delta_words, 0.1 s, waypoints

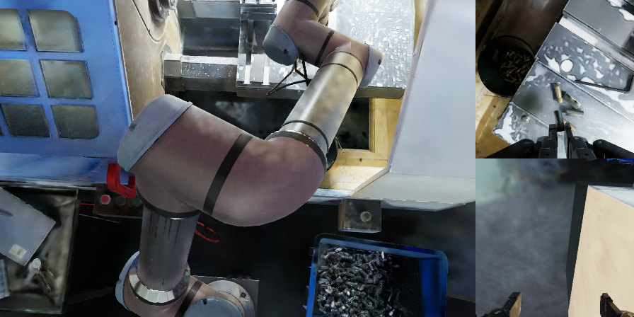R 760 616 178, 3 88 48, -100 1 5, 87. L 142 986 502, 12 99 -1, -46 7 89, 11. Camera 1351, -5 97 22, 100 5 0

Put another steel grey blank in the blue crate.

R open 1 L up 4 away 1 tipaway 0 close 10
